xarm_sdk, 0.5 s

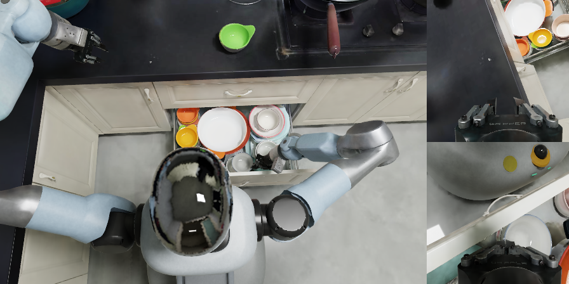R 270 -233 310, -4 45 -89, 47 80 38, 2. L 513 285 895, 33 -21 -92, -87 32 -38, 30. Camera -28 -30 1645, 31 -2 -95, -4 -100 0
right.set_servo_cartesian([269.6, -233.3, 310.0, 157.1, -14.0, 155.7])
right.set_gripper_position(19)
left.set_servo_cartesian([512.9, 284.6, 894.7, -157.6, -4.5, -111.8])
left.set_gripper_position(242)

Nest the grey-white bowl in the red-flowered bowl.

right.set_servo_cartesian([272.7, -209.6, 257.7, 157.2, -13.9, 155.6])
right.set_gripper_position(0)
left.set_servo_cartesian([512.9, 284.6, 894.5, -157.6, -4.5, -111.8])
left.set_gripper_position(245)
